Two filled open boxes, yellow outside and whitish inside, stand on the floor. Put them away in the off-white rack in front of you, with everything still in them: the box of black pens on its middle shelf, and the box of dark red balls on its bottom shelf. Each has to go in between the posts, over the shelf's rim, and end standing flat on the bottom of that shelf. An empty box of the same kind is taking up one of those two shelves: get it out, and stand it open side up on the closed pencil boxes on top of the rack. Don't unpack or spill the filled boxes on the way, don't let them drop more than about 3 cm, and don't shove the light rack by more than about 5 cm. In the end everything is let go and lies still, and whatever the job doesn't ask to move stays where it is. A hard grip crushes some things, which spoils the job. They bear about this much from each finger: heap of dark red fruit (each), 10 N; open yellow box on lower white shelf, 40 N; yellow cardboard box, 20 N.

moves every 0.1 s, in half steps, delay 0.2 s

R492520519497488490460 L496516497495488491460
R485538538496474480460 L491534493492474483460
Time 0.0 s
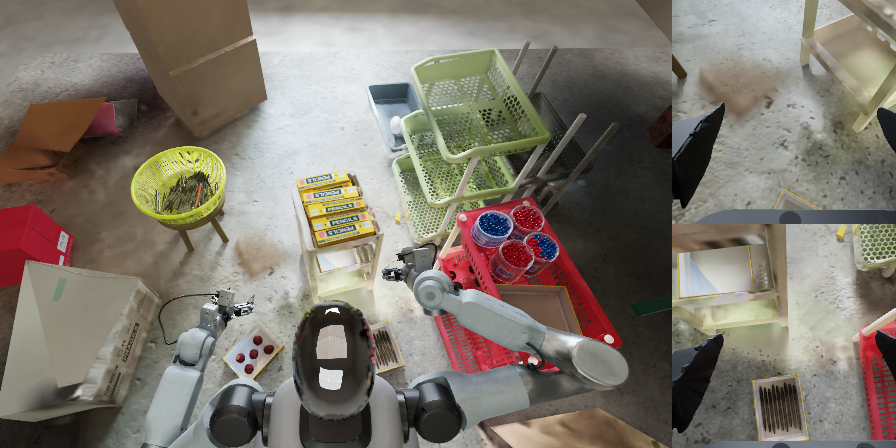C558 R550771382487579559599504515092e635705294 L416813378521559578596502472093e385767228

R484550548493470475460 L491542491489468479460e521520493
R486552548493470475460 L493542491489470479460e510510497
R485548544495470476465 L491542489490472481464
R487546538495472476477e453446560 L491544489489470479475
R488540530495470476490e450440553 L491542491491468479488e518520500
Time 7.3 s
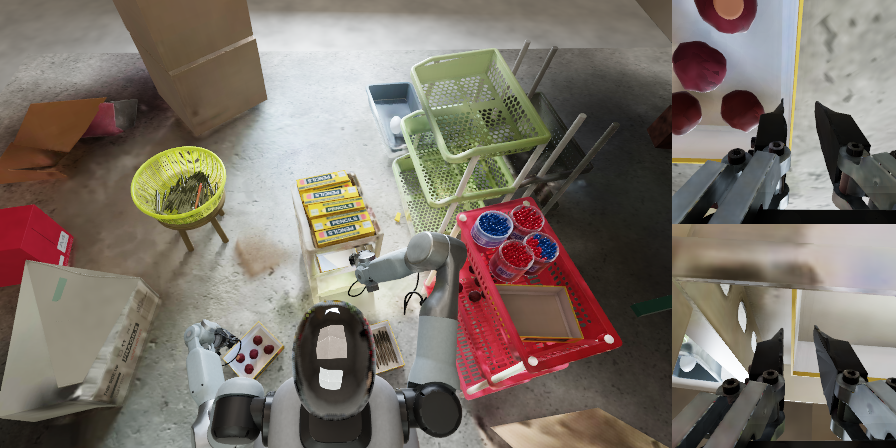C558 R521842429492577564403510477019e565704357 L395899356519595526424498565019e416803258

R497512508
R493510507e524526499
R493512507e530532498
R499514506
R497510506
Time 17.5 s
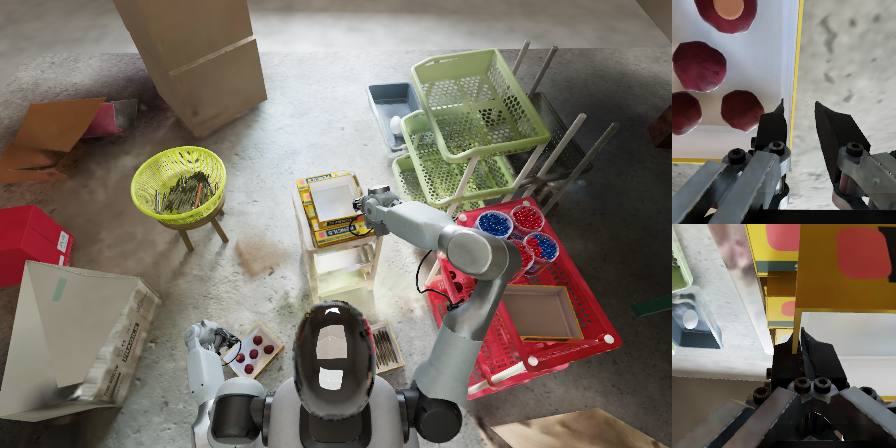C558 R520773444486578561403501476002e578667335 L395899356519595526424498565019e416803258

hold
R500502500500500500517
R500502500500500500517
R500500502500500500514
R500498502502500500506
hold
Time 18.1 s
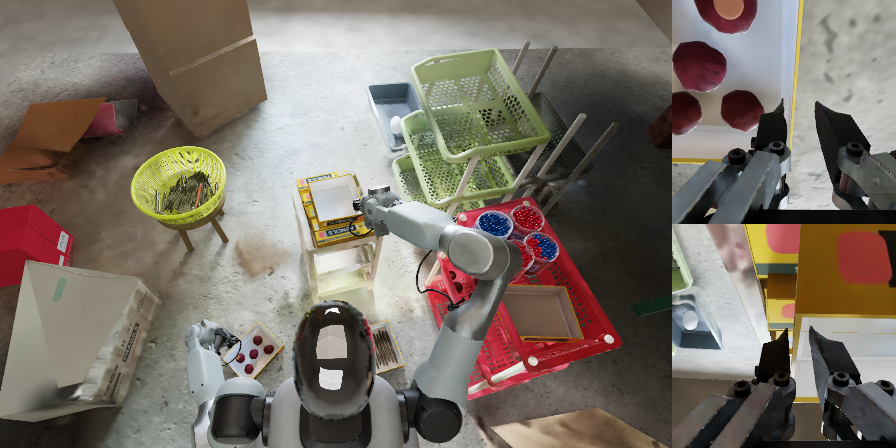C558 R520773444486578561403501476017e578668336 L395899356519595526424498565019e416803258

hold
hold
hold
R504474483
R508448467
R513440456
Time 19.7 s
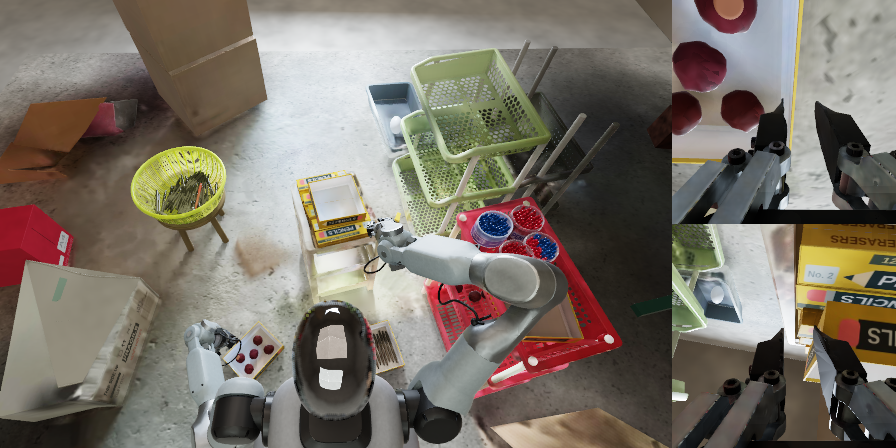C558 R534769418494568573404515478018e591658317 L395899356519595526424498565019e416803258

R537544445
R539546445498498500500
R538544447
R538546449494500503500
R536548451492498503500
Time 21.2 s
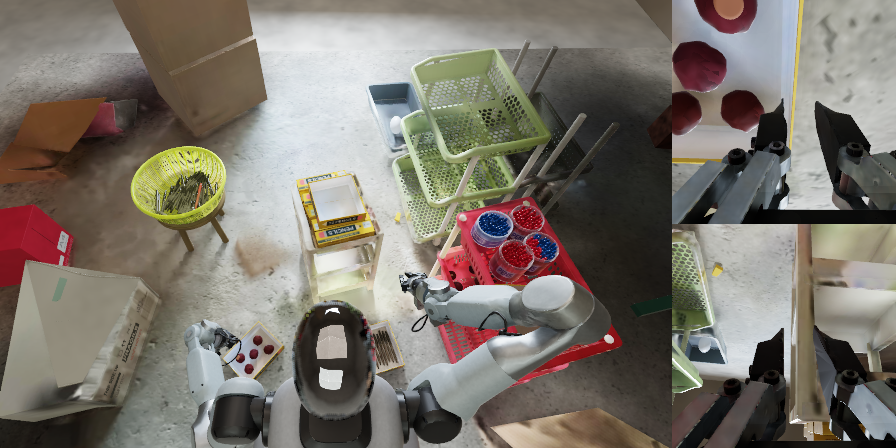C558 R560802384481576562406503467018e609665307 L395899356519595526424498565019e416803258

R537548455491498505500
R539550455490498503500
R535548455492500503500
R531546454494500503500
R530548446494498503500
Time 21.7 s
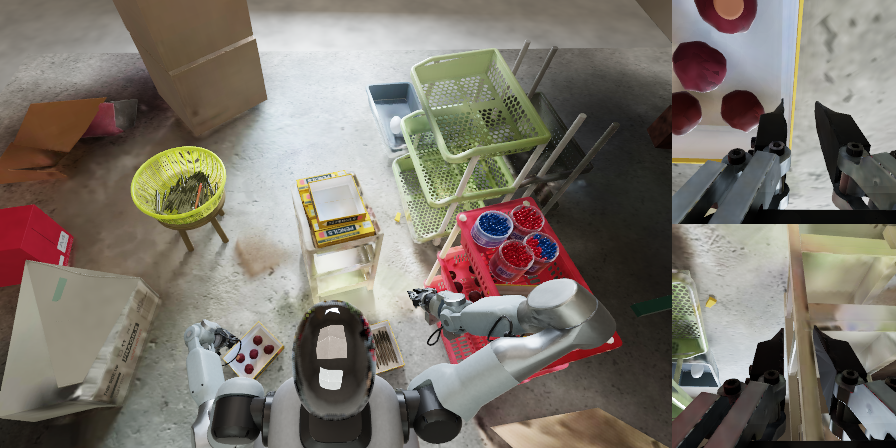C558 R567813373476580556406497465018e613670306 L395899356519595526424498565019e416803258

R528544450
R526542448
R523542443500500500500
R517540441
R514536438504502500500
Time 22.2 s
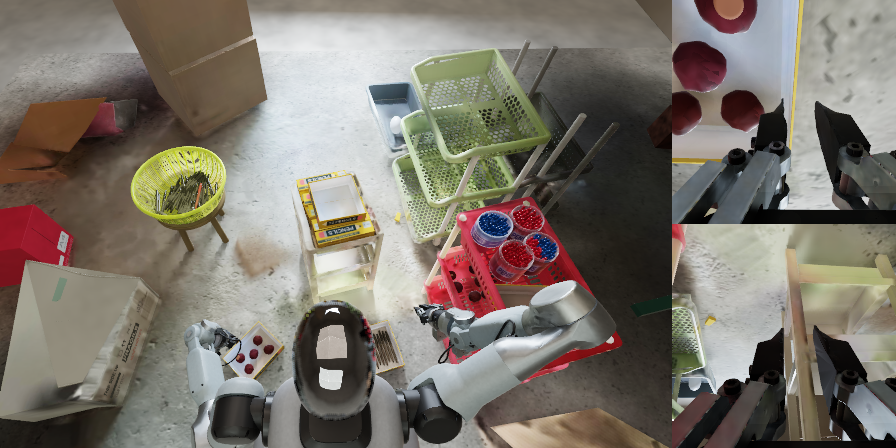C558 R573823361474580555407495463018e618676307 L395899356519595526424498565019e416803258

R508534433508502497500e547554474
R505536429504504498500e553558459
R500530436510504497500
R498528434513504494500
R493532426509506495500e550582445
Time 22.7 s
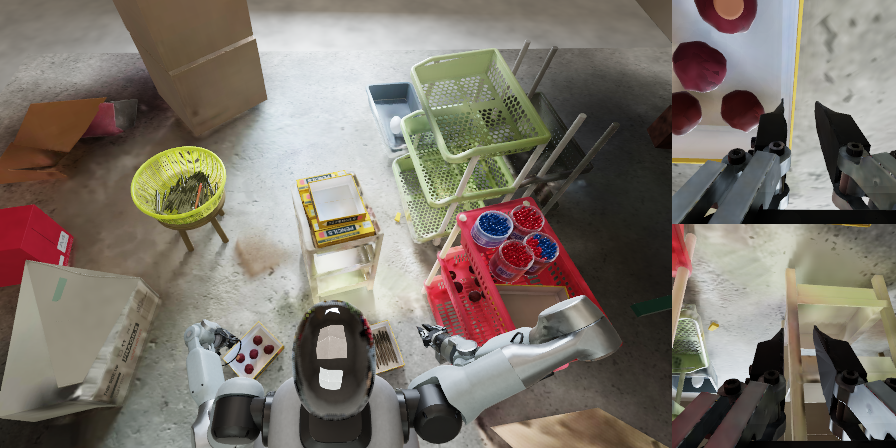C558 R575831346478575562407503464018e629692300 L395899356519595526424498565019e416803258

R492538435509506495500e553596421
R493548440511506495500
R501540456506504497500
R503550463502506498500
R500560470506504497500
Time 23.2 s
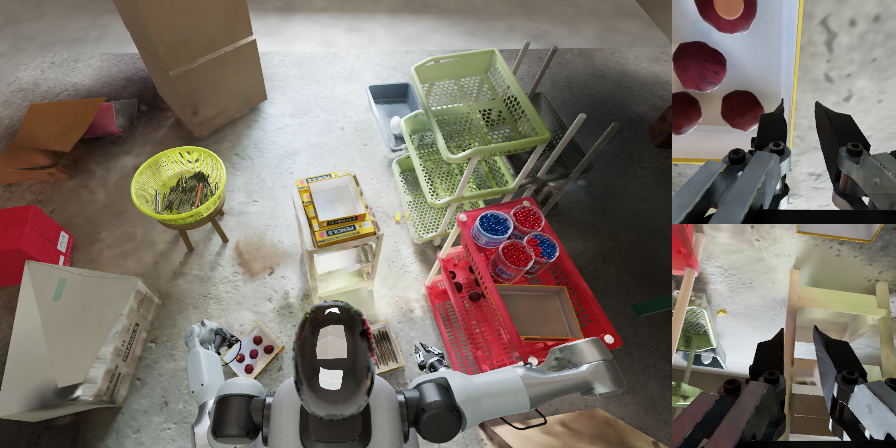C558 R573839333482570569406509467018e638711286 L395899356519595526424498565019e416803258

R501548476504504498500
R504552487502504498500
R499562492
R503556492500504500500
R504556503498504500500
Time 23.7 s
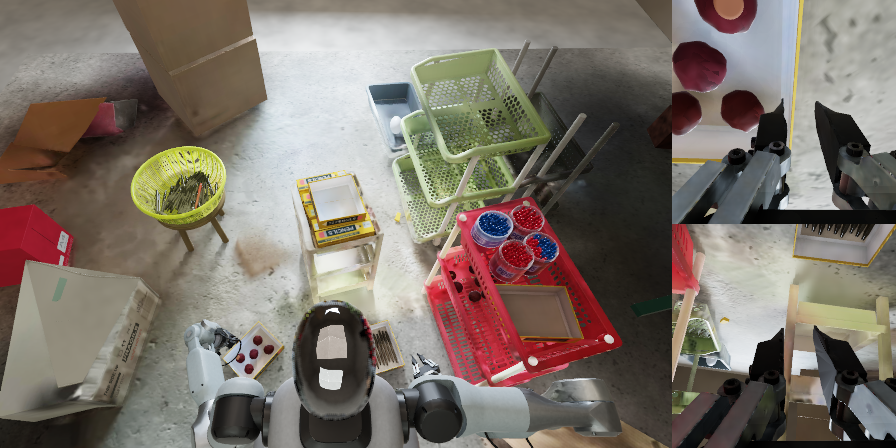C558 R571853328484568572406511469018e639728269 L395899356519595526424498565019e416803258

R501566508496504502500
R505564509
R505564511496504500500
R501570512494502503500
R502572514494504503500
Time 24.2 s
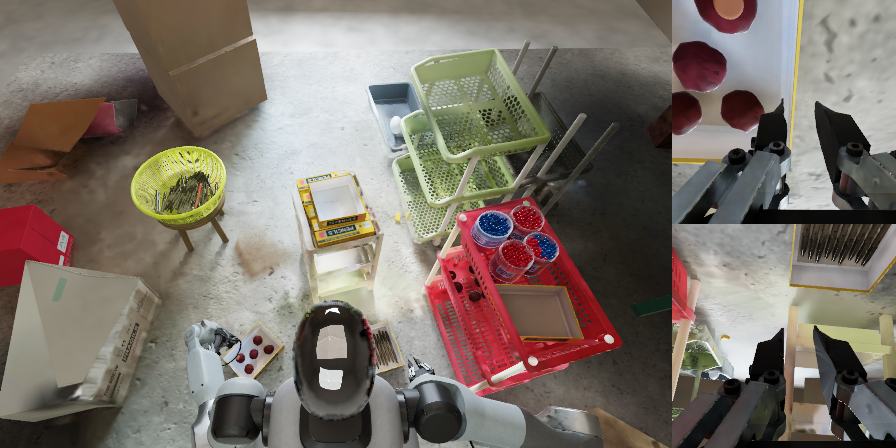C558 R571867329485570570405509471018e636743256 L395899356519595526424498565019e416803258

R506574513494504503500
R502574514492504503500
R505568511494502501500
R503542508
R504538503496502500500
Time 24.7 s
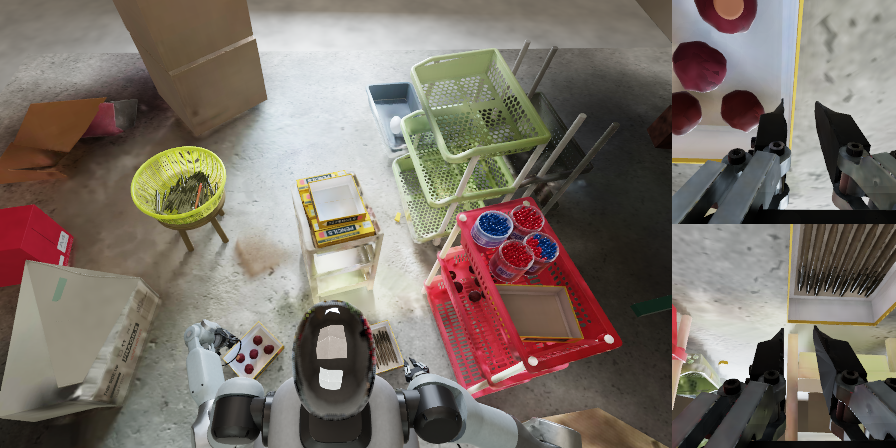C558 R570884333484573567404504473018e630757251 L395899356519595526424498565019e416803258

R500538504
R500536504496502502500
R502530502
R502524502
R500520500
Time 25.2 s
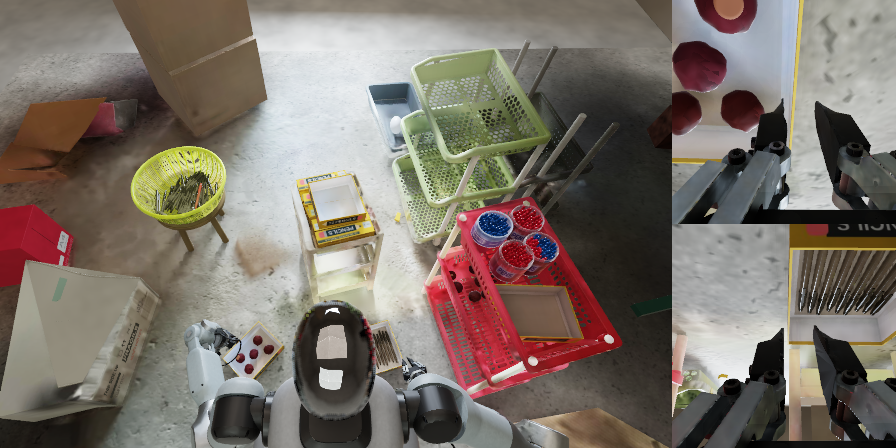C558 R570892335484574566403502474018e626764251 L395899356519595526424498565019e416803258

R500516500498500500500
R500514500
R500514500
R500514498496500500500
R502514498
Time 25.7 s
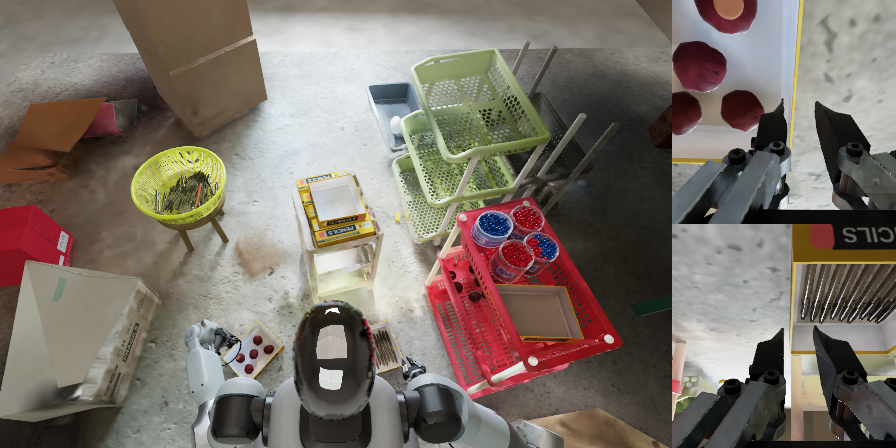C558 R570896336484574565403502475018e625767251 L395899356519595526424498565019e416803258

R500508500
R500506496
R500504496
R500502496
hold
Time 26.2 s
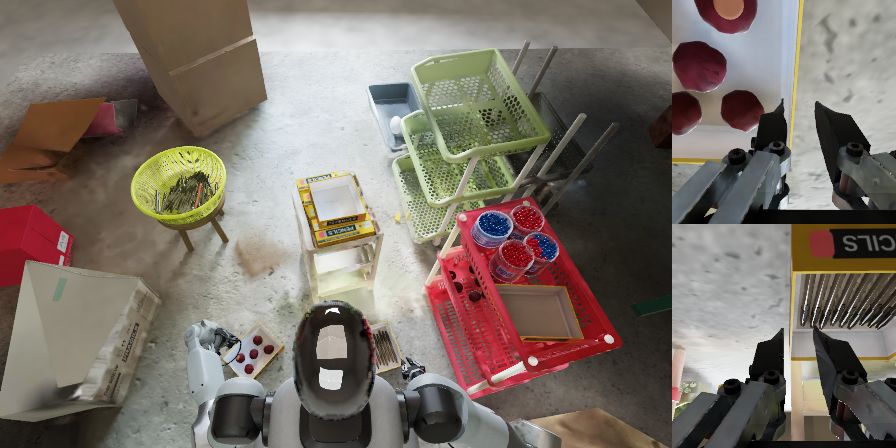C558 R570897336484575564403501474018e624769251 L395899356519595526424498565019e416803258

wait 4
R499524512
R498544520
R502540518
R504534514
R502532514
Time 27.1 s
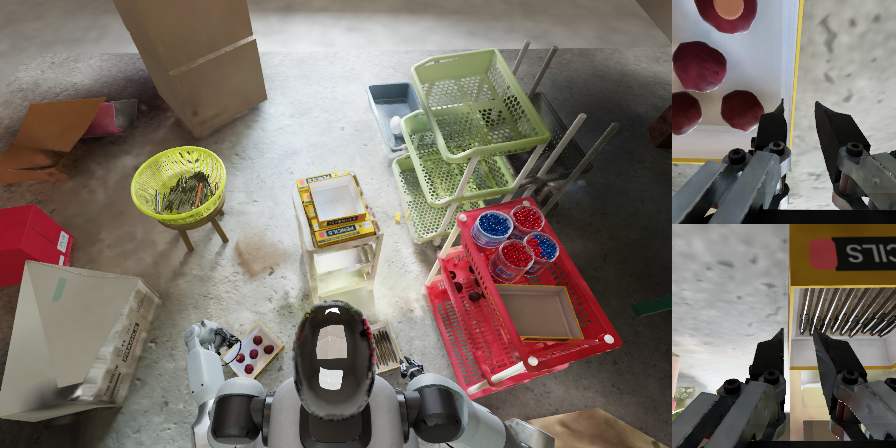C558 R569903338484575564403501474018e621773252 L395899356519595526424498565019e416803258

R499528512
R503524508
R502514504
R500512504
R499510506
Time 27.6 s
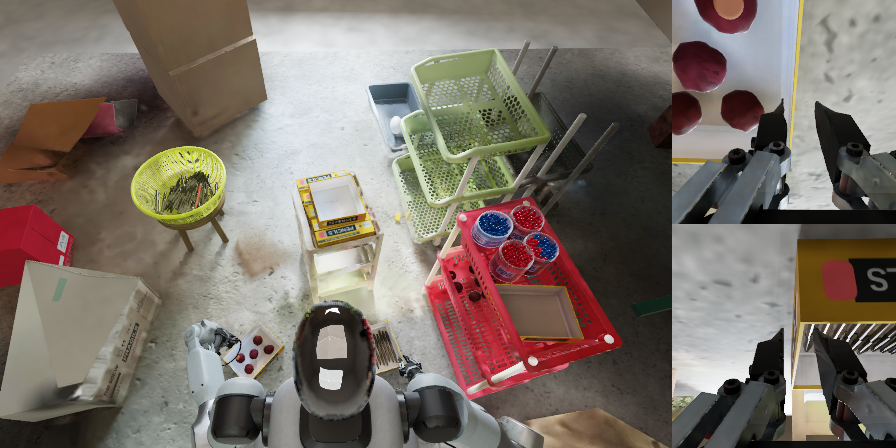C558 R569909341484575564403501474018e618778253 L395899356519595526424498565019e416803258

R499510506
R500510504
R499512504
R499512504
R500508504
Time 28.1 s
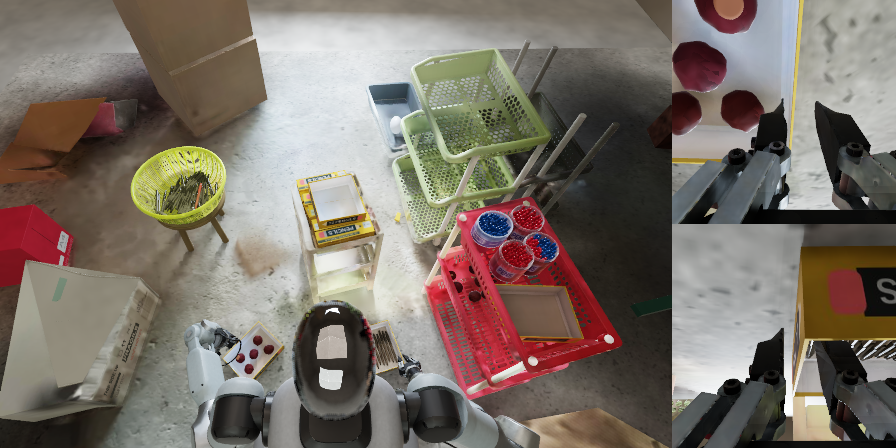C558 R569911342484575564403501474018e616780254 L395899356519595526424498565019e416803258

R502504502502500500487
R500502500502500500487
R500502498500500500492
hold
hold
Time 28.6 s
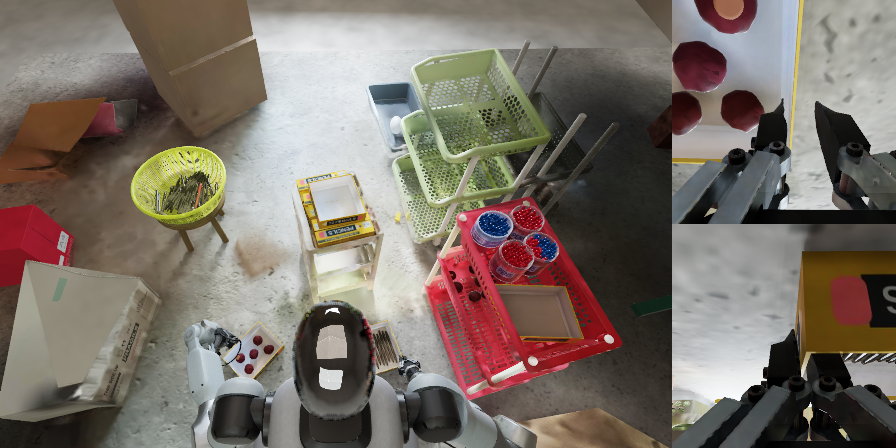C558 R569912342484575565403501474002e615781254 L395899356519595526424498565019e416803258

hold
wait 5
R500500500500500500496
hold
hold
R500500500500500500505
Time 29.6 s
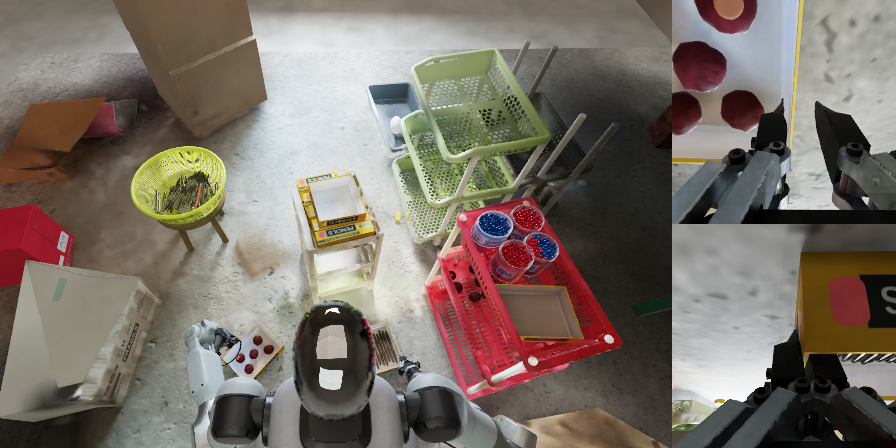C558 R569912342484575565403501474002e617779254 L395899356519595526424498565019e416803258

hold
R500466500
R500430500
R491406509
R480402515
R481438510
R489472507
R497494504
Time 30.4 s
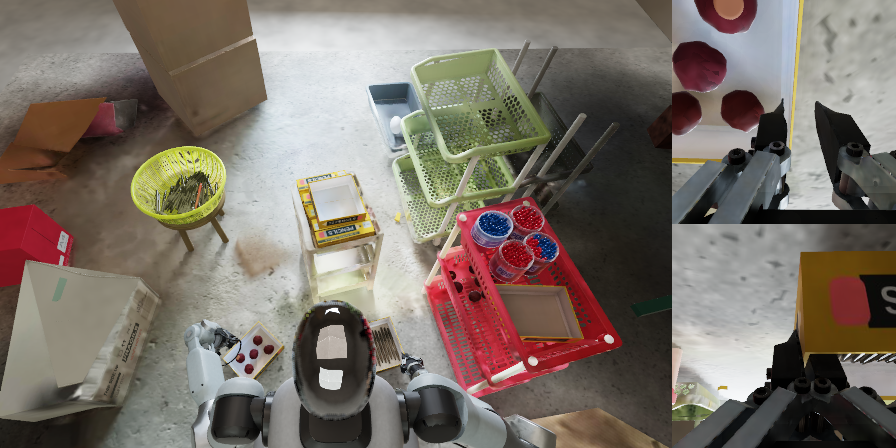C558 R568896342484575564403502474002e623771253 L395899356519595526424498565019e416803258

R499496504
R499494506
R499494506
R499496504
hold
hold
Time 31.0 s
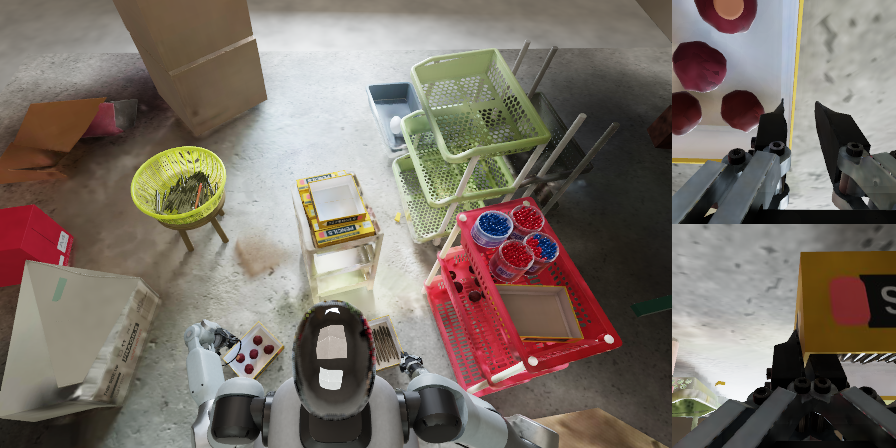C558 R568895342484575564403501474002e624769254 L395899356519595526424498565019e416803258

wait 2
R487462510502502500500
R474428515502504502500
R452408522502504504500
R444408523502506502500
R439404526504506503500
R439404526504504503500
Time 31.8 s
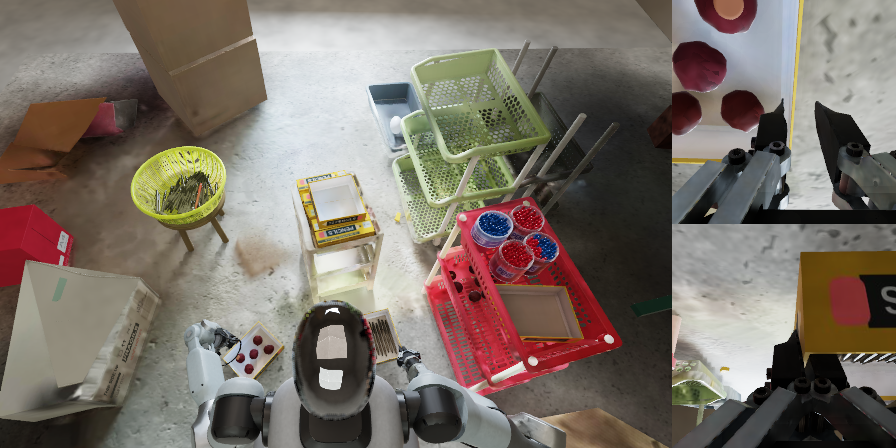C558 R562880347488574566402502479002e627765254 L395899356519595526424498565019e416803258

R442406523502504502500
R441406526502504504500
R439404530504506503500
R439404530504506503500
R437404530505506505500
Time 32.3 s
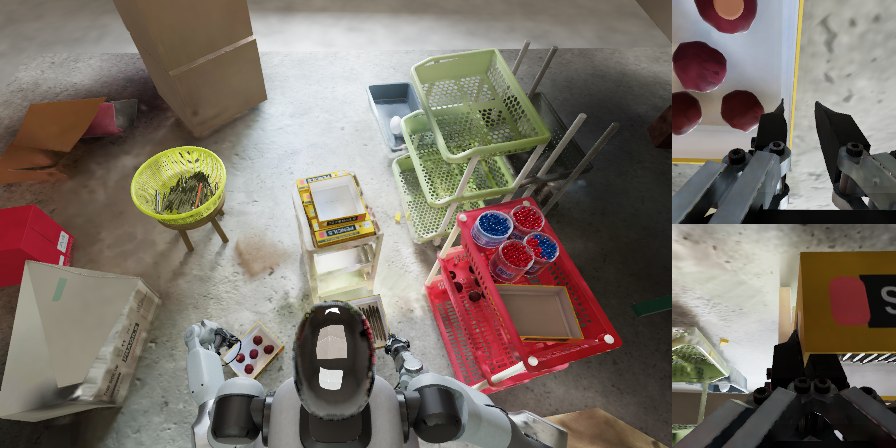C558 R550857353491572568401503484002e626767255 L395899356519595526424498565019e416803258

R441404529506506503500
R441404529504506503500
R439406528504504503500
R442414539507504505500
R447428545507504505500
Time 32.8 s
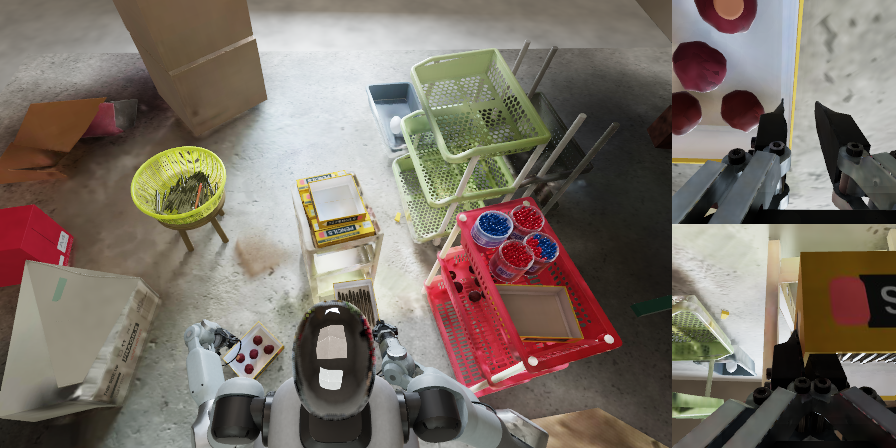C558 R537834360495570571401503490002e618778259 L395899356519595526424498565019e416803258

R463454559506502503500e468542568
R474476568506500503500e488520582
R490490564
R492500562504500500500
R488502568e494504565
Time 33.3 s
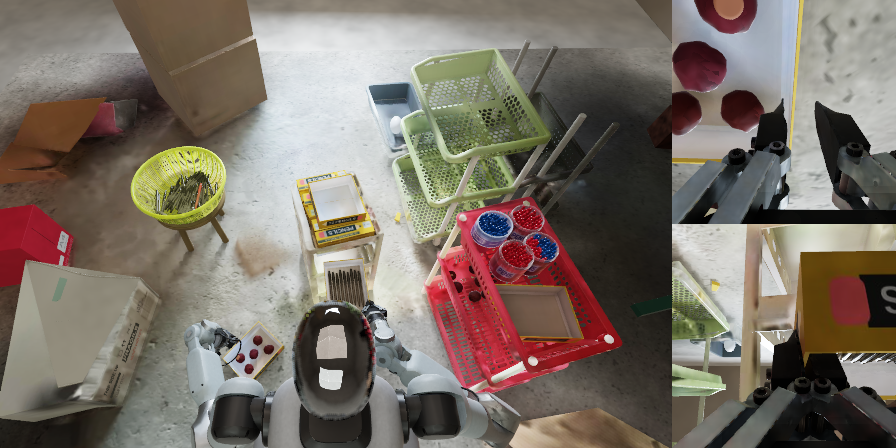C558 R529824374494566575400501492002e610789271 L395899356519595526424498565019e416803258

R495504571504500500500e499496573
R497500573
R495506571
R491504570e490494568
R493502573e495486573
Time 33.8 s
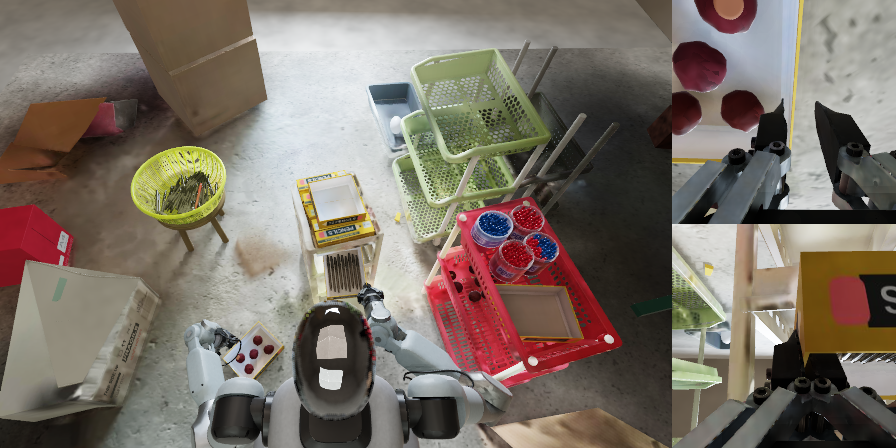C558 R527824391494564576400501491002e607790285 L395899356519595526424498565019e416803258

R495502575
R495504571
R488508568e488486562
R489510572e490478566
R493508557
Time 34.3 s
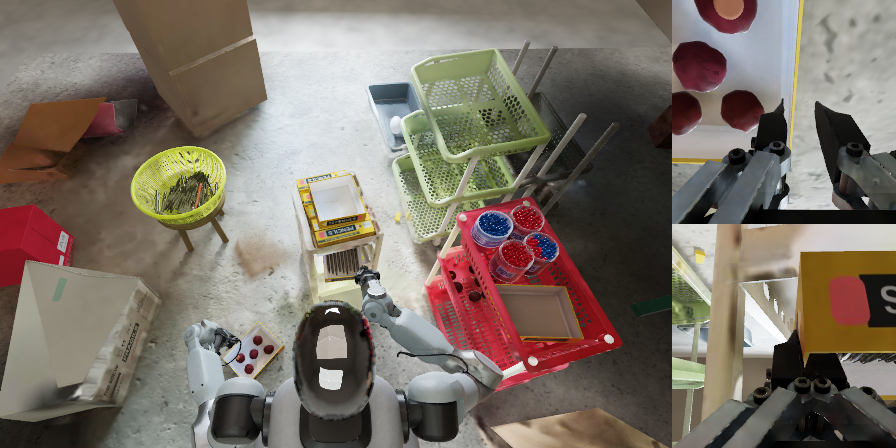C558 R525824409494564576400500492002e604788300 L395899356519595526424498565019e416803258

R490516552502500500500
R485522556
R486526564502500500500e482484551
R486524564e483478555
R491540541495498495500
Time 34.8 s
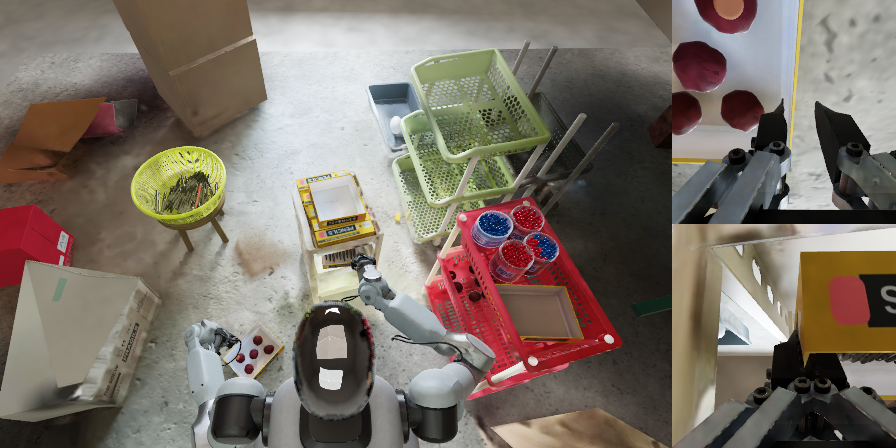C558 R522827425493563578400500492002e600786311 L395899356519595526424498565019e416803258

R492554519489496493500
R493560511487496494500
R494556513487496496500
R492552517488496498500e490480533
R494544519490496499500e492476535
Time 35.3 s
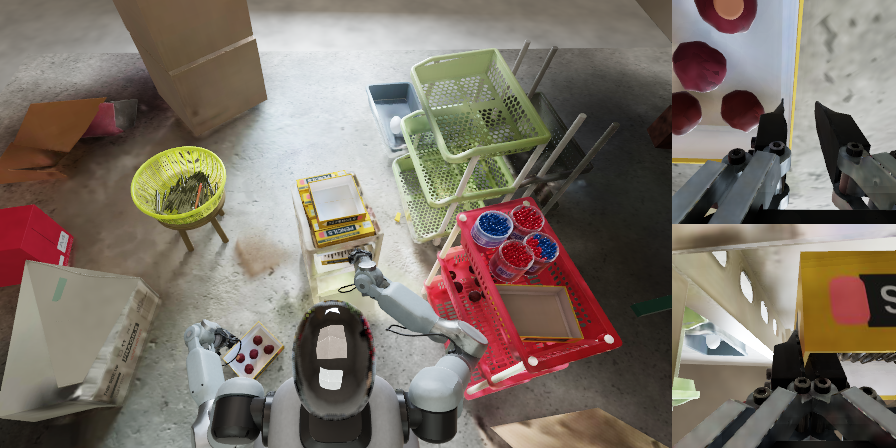C558 R520838431494568573401503489002e596783319 L395899356519595526424498565019e416803258

R498528516
R498526512496498499500
R493524509494498499500
R495520511e495484523
R495518509496498500500e499480522
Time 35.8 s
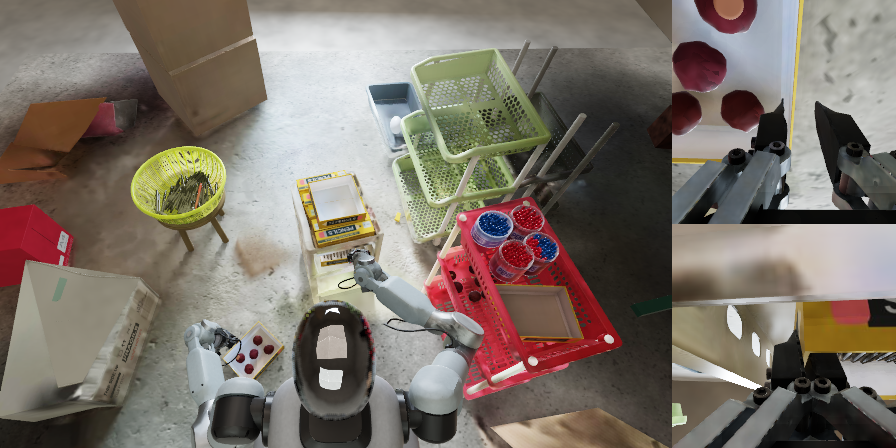C558 R519845435493572569401503486002e594780324 L395899356519595526424498565019e416803258

R499514508
R505514507
R500514504496498499500
R495512505
R495510505
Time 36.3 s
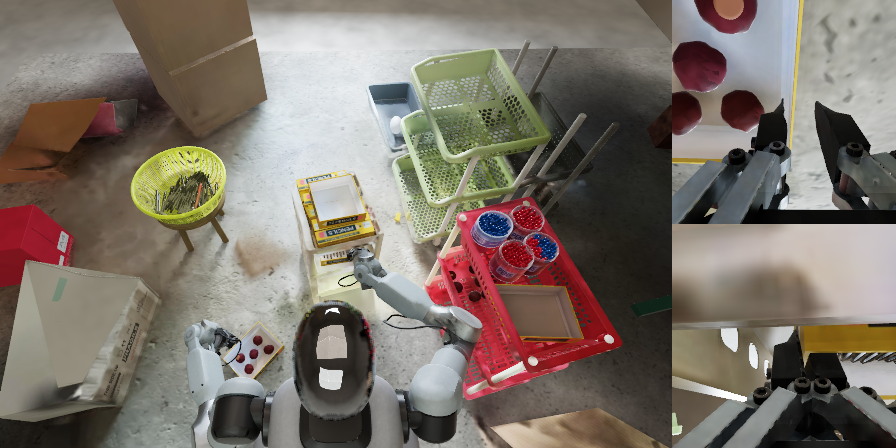C558 R519848437492574567401502485002e593778327 L395899356519595526424498565019e416803258

R496510502e500484514
R496506500e502484514
R502504500
R504506498
R504506498
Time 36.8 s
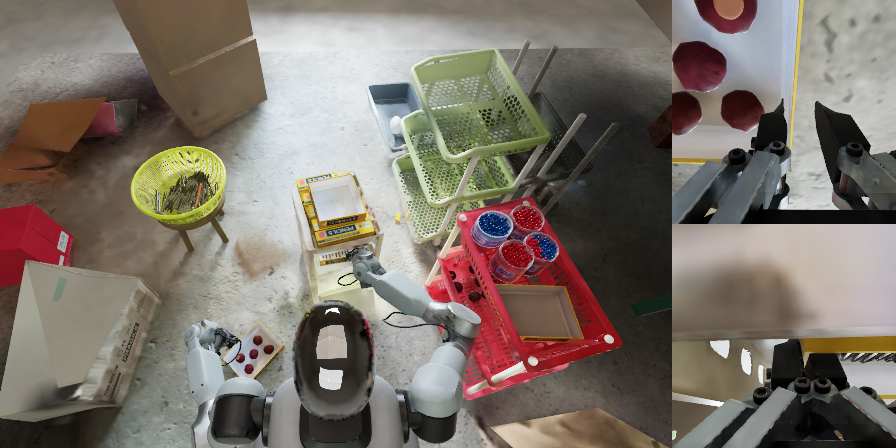C558 R518849438491574566401502485002e593776330 L395899356519595526424498565019e416803258

R504506498
R504504498
R504504500
R502504500
R502504500
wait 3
R502502500498500500514
R502502500498500500513
R500500500500500500510
R494494499
R494494499
R496496500
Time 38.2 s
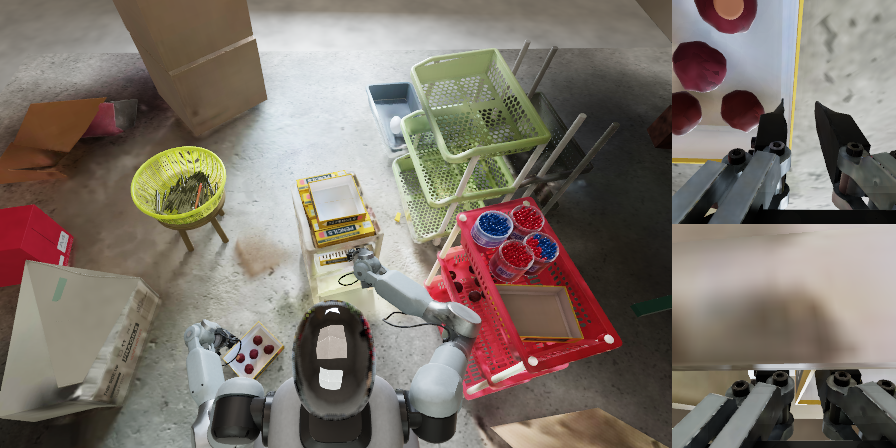C558 R519850438492575566401503485014e593776330 L395899356519595526424498565019e416803257

hold
R502476484500508502500 L507482475508504503500
R506454467500518502500 L516466452519508506500
R499440458502518502500 L522460435525508507500
R495440456504518501500 L523456441527510507500
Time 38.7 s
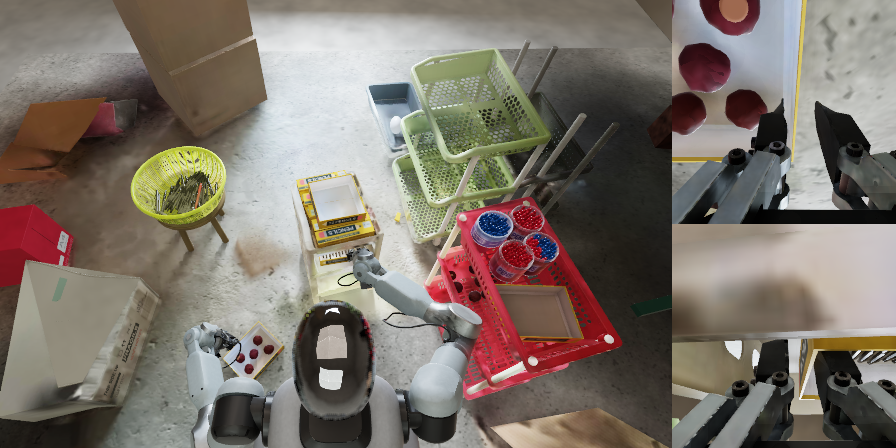C558 R521846435496575566400503492014e594777328 L396896352518593531426493566019e416802251

R496446448510516501500 L512470464522542517500
R491450441516512498500e510510481 L503486490518572532500e437456462
R490468451512508499500e508506487 L499494504511560527500e437466484
R490470451514506496500 L505502495509560525500
R497462446519510494500 L504504498514572531500
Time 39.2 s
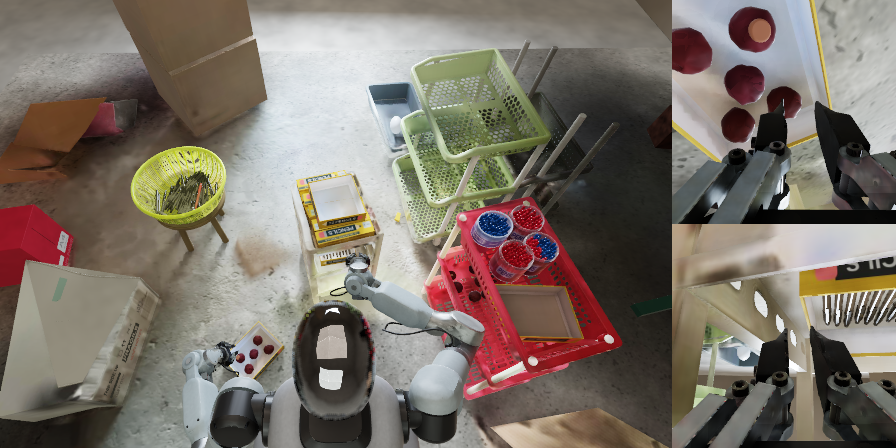C558 R520834423507569572400504506014e595780324 L399890345518590541459469586019e413794232

R489472445516508496500 L501504494511562527500
R493482442516508498500 L505504493512570531500
R502484437520510498500 L503504496515590538500
R514516434516510502500 L505502495517596540500
R527538444513510504500e511538430 L505502493517592538500e397418533
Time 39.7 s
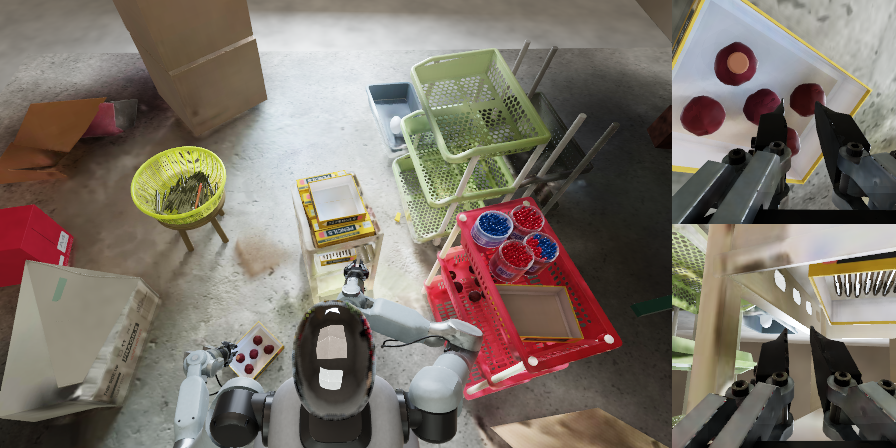C558 R522826411518554582402506517014e595784318 L399890345518589541532455583019e398783233

R528536464506508501500e504534437 L507506489507558523500e418430534
R529542470504506503500 L501506490507550523500
R535542477509508505500 L505504493511564527500
R543554472506508501500e513518442 L503502494509564527500e443444547
R543550471504508503500e510520434 L502502498512566529500e446444553
